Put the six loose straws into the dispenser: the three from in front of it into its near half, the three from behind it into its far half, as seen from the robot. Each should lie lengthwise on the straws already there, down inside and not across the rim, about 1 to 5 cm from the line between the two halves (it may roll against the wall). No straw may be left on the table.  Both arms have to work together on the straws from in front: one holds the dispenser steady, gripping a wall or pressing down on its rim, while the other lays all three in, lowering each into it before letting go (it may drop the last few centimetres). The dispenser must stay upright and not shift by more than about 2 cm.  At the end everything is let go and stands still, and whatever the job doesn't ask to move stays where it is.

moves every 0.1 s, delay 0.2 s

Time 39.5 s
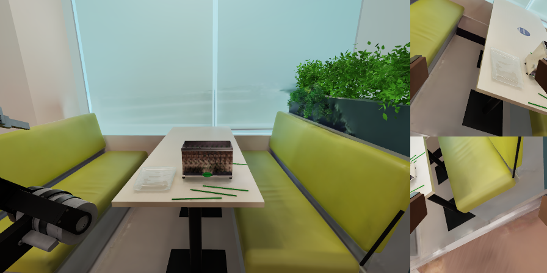C515 R636522301498563577582546465074e700530246 L387525355499536593594469513075e412560335 E500515

R500481500e501481501 L500482500e501482500
R500483500e502481500 L500483500e501483500
R500482500e502480500 L500482500e500482500
R500489500e501487500 L500489500e500489500
R500497500e502494500 L500497500e500497501
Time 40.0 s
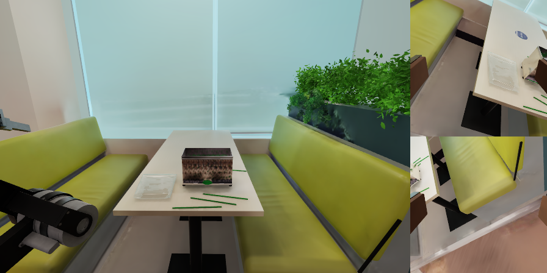C515 R638523303498563577582546465074e702531248 L389526357499536593594468513075e414562337 E500515

R500498500e501497500 Le500498500
Re500499500 Le500500500
Re500499500 Le500499500
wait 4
R487504505499492497500 L515504501500507502500
R474508510499485494500 L530508502500515505500
R465513513498480492500 L541510504500521506500
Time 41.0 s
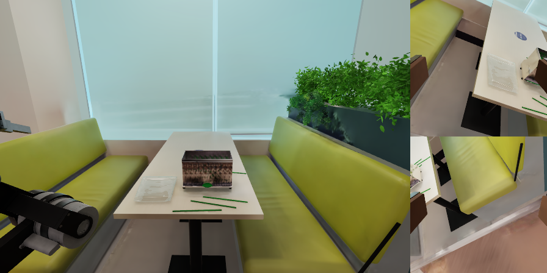C515 R634528305495564577584544469075e701534250 L390531360503536593595470508075e415566339 E500515

R460515515498477490500 L546512505500524507500
R458516516497476490500 L549513504500525508500
R458516515497476490500 L549513504499524508500
R458516515498476490500e492492519 L550513504499524507500e502522499
R459516515497476490500e490491521 L548514504499524507500
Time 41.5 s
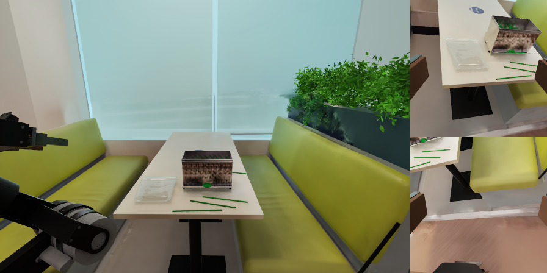C515 R612536313475569568596528507075e698533260 L415537362538539584593484466075e426572336 E500515

R458516515497476490500 L547515504500525508500
R457516516497475491500 L547514503500524507500
R459516515497476491500 L546515503499523507500
R458516515498476490500 L547515504499525508500
R457516515498475490500 L547515504499525508500e495517499
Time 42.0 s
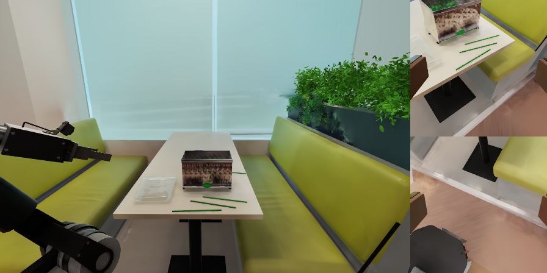C515 R589544322460578549586512550075e689528276 L442545363566547559568495427075e427583335 E500515

R458516515497476490500 L546514503499524508500e494513500
R457516515497476490500e462492543 L547515503499524508500
R457516515498475490500e458495542 L547515503499524508500
R464513512498479492500 L547514503499524508500e493499502
R472510509498484494500 L545513503500524507500e490494504
